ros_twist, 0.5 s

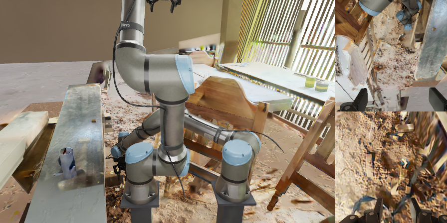R 490 382 147, -37 5 -93, 14 99 0, 44. L 293 107 1198, 59 18 -78, -25 97 4, 88. Camera -853 108 1151, 93 -2 -36, -3 -100 0

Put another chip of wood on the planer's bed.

right_twist: {linear: {x: -0.018, y: 0.002, z: -0.101}, angular: {x: 0.00, y: 0.00, z: 0.00}}
right_gripper: {position: 0.045}
left_twist: {linear: {x: 0.000, y: 0.000, z: 0.000}, angular: {x: 0.00, y: 0.00, z: 0.00}}
left_gripper: {position: 0.088}
